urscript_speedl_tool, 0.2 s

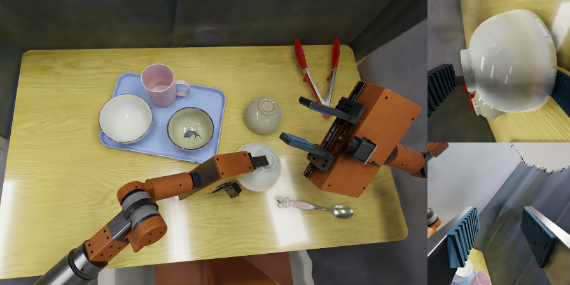R 135 285 121, -91 -40 9, 33 -60 73, 43. L 124 573 121, 79 55 28, -52 84 -18, 88. Camera 629, 7 95 31, 100 -7 0

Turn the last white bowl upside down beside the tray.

speedl(in_tool([0.012, -0.189, 0.050, 0.93, -0.42, 0.38]), a=5) # right
rq_move(133) # right
speedl(in_tool([0.003, 0.022, -0.043, 0.00, 0.00, 0.00]), a=5) # left
rq_move(0) # left
